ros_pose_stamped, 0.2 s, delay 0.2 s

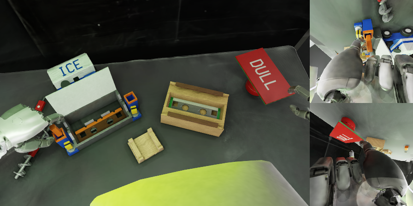R 428 -414 137, 64 22 -74, -73 -14 -67, 37, tips -49 -71 200, -47 -117 200, -25 -78 96, -5 -80 91, 14 -87 81. L 454 293 115, 24 -18 -95, 85 -44 30, 39, tips -49 71 197, -48 119 197, -26 76 99, -5 79 94, 13 84 83. Camera 167 43 784, 44 -7 -90, -16 -99 0
right_pose: {position: {x: 0.4282, y: -0.4137, z: 0.1368}, orientation: {x: -0.728, y: 0.581, z: -0.197, w: 0.306}}
right_gripper: {position: 0.0372}
right_thumb: {thumb_x: -0.0495, thumb_y: -0.0709, thumb_z: 0.1998}
right_index: {index_x: -0.0468, index_y: -0.1174, index_z: 0.1996}
right_middle: {middle_x: -0.0248, middle_y: -0.0777, middle_z: 0.0962}
right_ring: {ring_x: -0.0046, ring_y: -0.0804, ring_z: 0.0907}
right_little: {little_x: 0.0136, little_y: -0.0870, little_z: 0.0815}
left_pose: {position: {x: 0.4541, y: 0.2932, z: 0.1153}, orientation: {x: 0.848, y: 0.508, z: 0.057, w: 0.141}}
left_gripper: {position: 0.0392}
left_thumb: {thumb_x: -0.0495, thumb_y: 0.0708, thumb_z: 0.1972}
left_index: {index_x: -0.0478, index_y: 0.1185, index_z: 0.1973}
left_middle: {middle_x: -0.0263, middle_y: 0.0765, middle_z: 0.0987}
left_ring: {ring_x: -0.0053, ring_y: 0.0791, ring_z: 0.0937}
left_little: {little_x: 0.0134, little_y: 0.0844, little_z: 0.0833}

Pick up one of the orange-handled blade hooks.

right_pose: {position: {x: 0.4281, y: -0.4139, z: 0.1366}, orientation: {x: -0.728, y: 0.582, z: -0.197, w: 0.305}}
right_gripper: {position: 0.0382}
right_thumb: {thumb_x: -0.0491, thumb_y: -0.0718, thumb_z: 0.1996}
right_index: {index_x: -0.0467, index_y: -0.1172, index_z: 0.1996}
right_ring: {ring_x: -0.0047, ring_y: -0.0805, ring_z: 0.0906}
left_pose: {position: {x: 0.4548, y: 0.2922, z: 0.1176}, orientation: {x: 0.909, y: 0.398, z: 0.101, w: 0.069}}
left_gripper: {position: 0.0420}
left_thumb: {thumb_x: -0.0494, thumb_y: 0.0709, thumb_z: 0.1972}
left_index: {index_x: -0.0477, index_y: 0.1184, index_z: 0.1972}
left_ring: {ring_x: -0.0052, ring_y: 0.0790, ring_z: 0.0938}
